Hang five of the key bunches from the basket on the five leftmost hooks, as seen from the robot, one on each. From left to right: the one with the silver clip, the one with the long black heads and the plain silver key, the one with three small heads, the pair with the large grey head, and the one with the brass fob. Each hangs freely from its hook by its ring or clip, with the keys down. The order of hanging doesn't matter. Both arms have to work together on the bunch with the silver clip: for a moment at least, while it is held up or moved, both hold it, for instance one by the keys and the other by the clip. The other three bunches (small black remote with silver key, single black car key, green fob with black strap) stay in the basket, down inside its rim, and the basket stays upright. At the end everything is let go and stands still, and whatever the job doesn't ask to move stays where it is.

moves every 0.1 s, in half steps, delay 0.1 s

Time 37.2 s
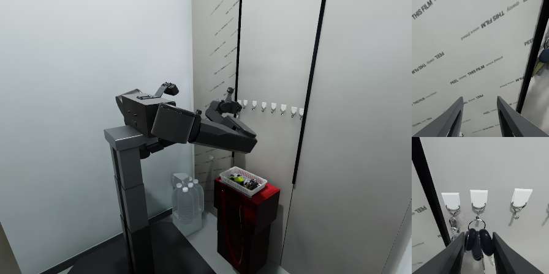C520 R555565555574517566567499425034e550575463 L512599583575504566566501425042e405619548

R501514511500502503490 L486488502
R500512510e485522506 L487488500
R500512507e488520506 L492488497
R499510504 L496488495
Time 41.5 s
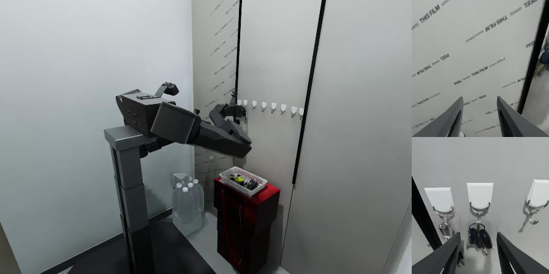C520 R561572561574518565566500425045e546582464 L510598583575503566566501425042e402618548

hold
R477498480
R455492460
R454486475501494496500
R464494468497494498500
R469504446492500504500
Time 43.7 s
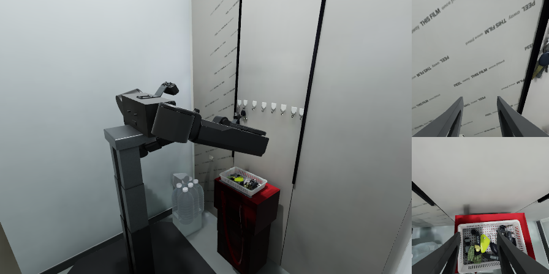C520 R553608527560571537560491420045e558572452 L510597583576502565565501424042e402618548

R511544456483504515500e513494477
R507550455481504515500e510496477
R507548455480502513500
R509544459483502512500
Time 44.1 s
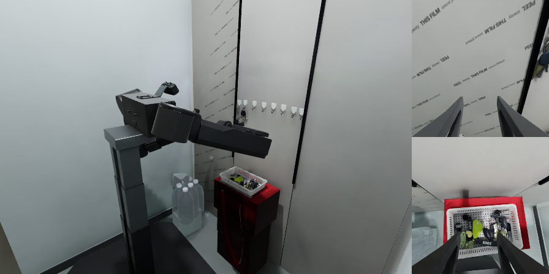C520 R554618519552582526559488420045e559573448 L510597583576502565565501424042e402618548

R509556452479506517500
R509556452478506519500e509500474
R517546458483508515500e510492480
R523540457483506509500
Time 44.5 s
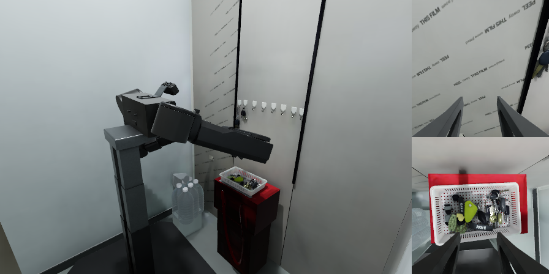C520 R553630511540591513559485421045e560576444 L510597583576502565565501424042e402618548

R517550452478506516500
R517552452480506513500
R517554458484508511496
R517548465487506510500e504500485
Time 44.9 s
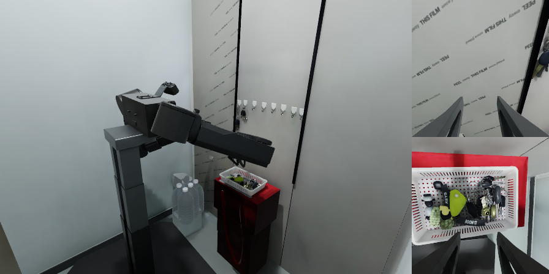C520 R554640504531595501560481422044e561578441 L510597583576502565565501424042e402618548

R518542471490506510500e504494491
R525524477492504501500
R525520484496504499500
R518520486
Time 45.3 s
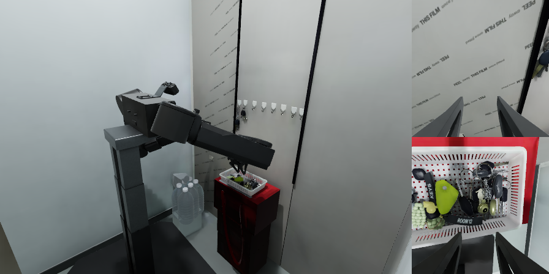C520 R556646502526596496560480422042e560580440 L510597583576502565565501424042e402618548

R511524483
R513518487e502496497
R516512489e504492498
R520506490
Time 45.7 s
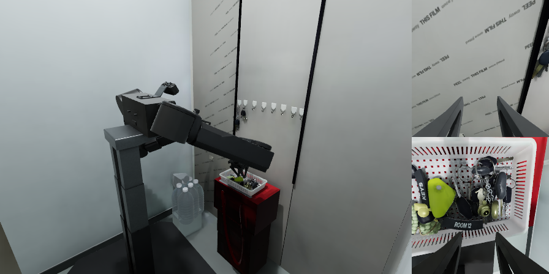C520 R555652500523597495559481422042e560582439 L510597583576502565565501424042e402618548

R520506493
R519506492
R513506490
R510502490
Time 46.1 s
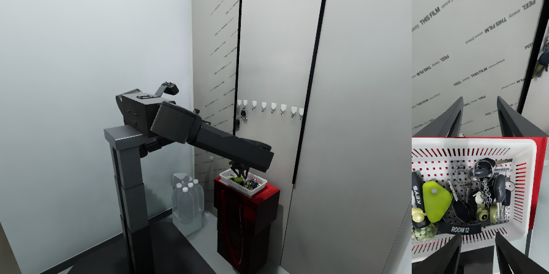C520 R556653500525597495559481422042e560582439 L510597583576502565565501424042e402618548

R510498493
R510498493
R510496493
R506498495
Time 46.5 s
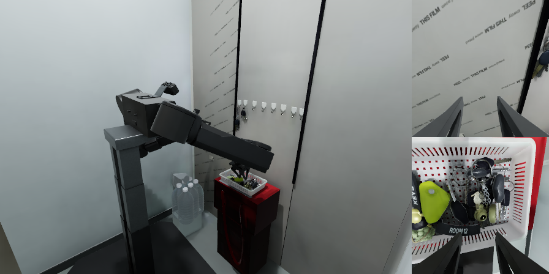C520 R557653499525597494559480422042e560582439 L510597583576502565565501424042e402618548

R503496500
R502496501
hold
R502496501
hold
hold
hold
R500496500
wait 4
R508512499
R515526497
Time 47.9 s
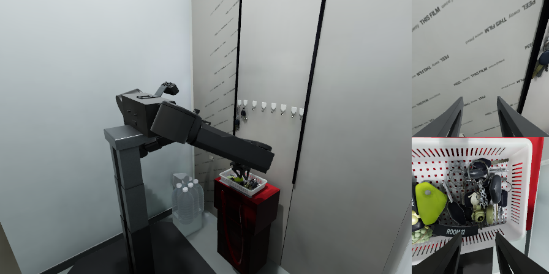C520 R558654500526596495560480422042e560583438 L510597583576502565565501424042e402618548

R519534489
R513534487
R509524492
R505520494
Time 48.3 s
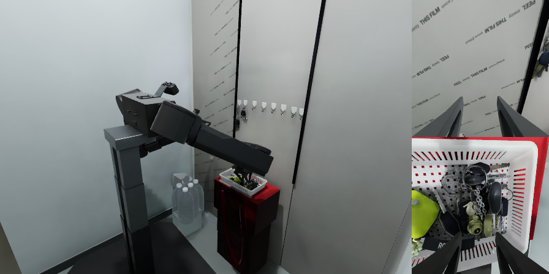C520 R562659499527596495559479422042e559585437 L510597583576502565565501424042e402618548

R501520496
R499522494
R498520496
R497518498
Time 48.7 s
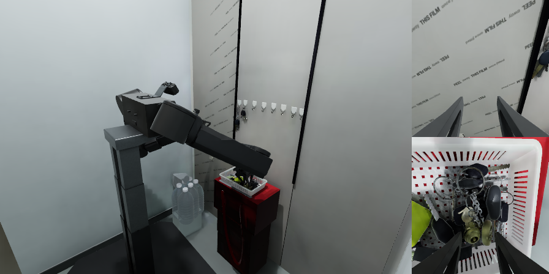C520 R563662498527596495559479422042e559587436 L510597583576502565565501424042e402618548

R494512498
R493508500
R492506501499502502460
R493506500499502502460
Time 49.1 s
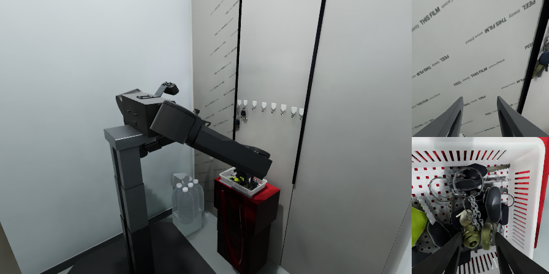C520 R564663498527596494559479422035e558588436 L510597583576502565565501424042e402618548

R491506498498500503466
R491506498498500503466
R493506500499500502466
R496498502
R498494503
R503480510
R507468513
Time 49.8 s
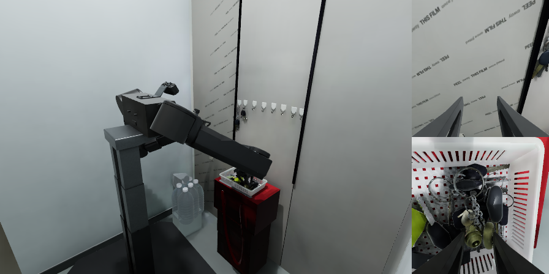C520 R563663498526596494558479422035e559587437 L510597583576502565565501424042e402618548

R506444515
R509422517
R508412519505496496490
R504414511
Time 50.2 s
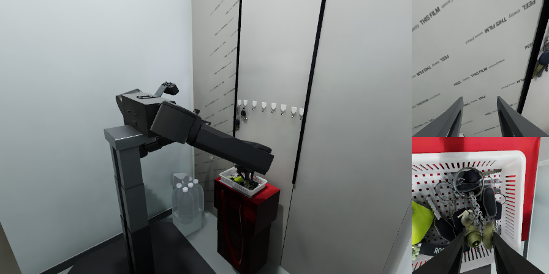C520 R564653500526596493557479421035e560582438 L510597583576502565565501424042e402618548

R503446502
R502472504
R499488502
R499488502
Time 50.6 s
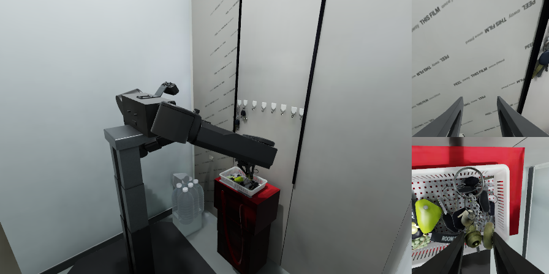C520 R565648500527596494557479421035e562577438 L510597583576502565565501424042e402618548

R499488502
R502488501
R503490500
R503492500
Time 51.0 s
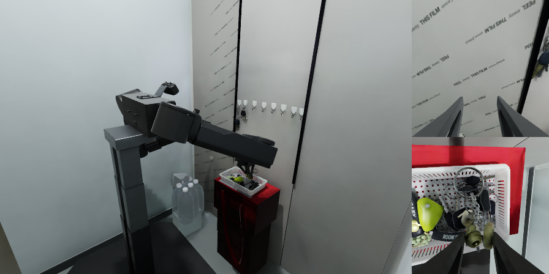C520 R565647500527596494558479421035e562576438 L510597583576502565565501424042e402618548

R502496501
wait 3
R509468504513498490490
R520440510523494480490
R523420513529492475490
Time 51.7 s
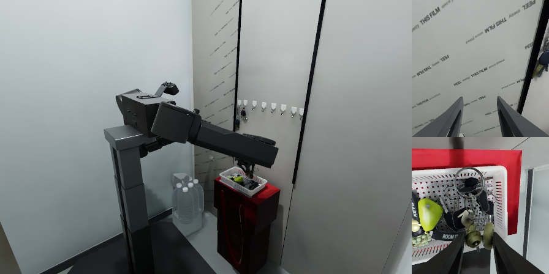C520 R566643500533595500558480421035e563575435 L510597583576502565565501424042e402618548

R523414520532494474490
R515418519531492476490
R517420518531490473490
R519418517531492473490
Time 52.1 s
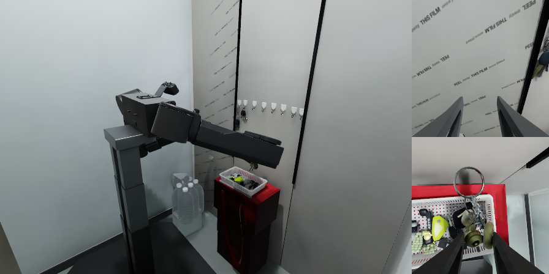C520 R571628503550584521559485420035e566572429 L510597583576502565565501424042e402618548

R519418515531494476490
R521416516532492474490e501514463
R520418513532494474490e499522462
R514440505527496481490
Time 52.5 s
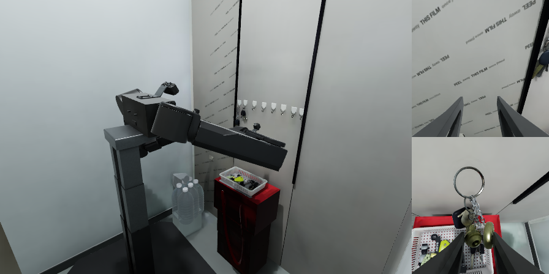C520 R577612507563567539560490420035e567572423 L510597583576502565565501424042e402618548

R511444506526494479490
R517430508530494478490
R521428506531494476490
R519434505528496476490e487538467
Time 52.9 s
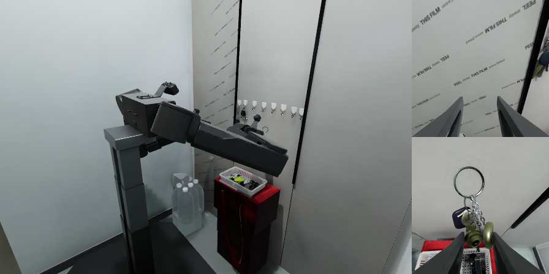C520 R581596510571543555563495422035e566576417 L510597583576502565565501424042e402618548

R520436503527496478490e486540472
R521438506529496479490
R524434501529498479490
R524464505517500488490
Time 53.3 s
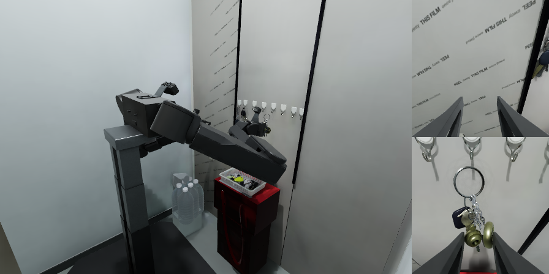C520 R584580512574516565566499425035e565581413 L510597583576502565565501424042e402618548

R524494505507502498490
R520510510
R520508507502504501490
R513504513
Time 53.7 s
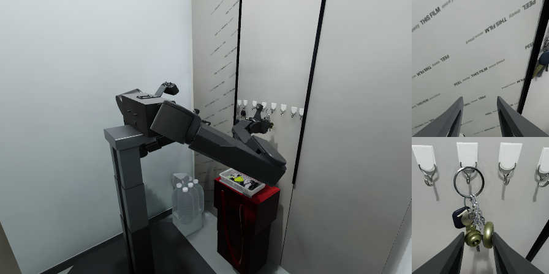C520 R588578513575512566566499425035e565582412 L510597583576502565565501424042e402618548

R511504516503500500490
R512502514
R513504510
R508506506
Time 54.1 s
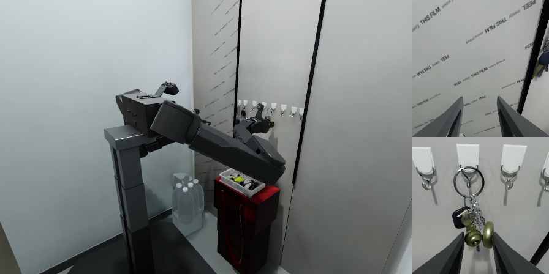C520 R589579515574511566566499425035e564582413 L510597583576502565565501424042e402618548

R504502505
R502502504
R502502504
R502502504
R500502503
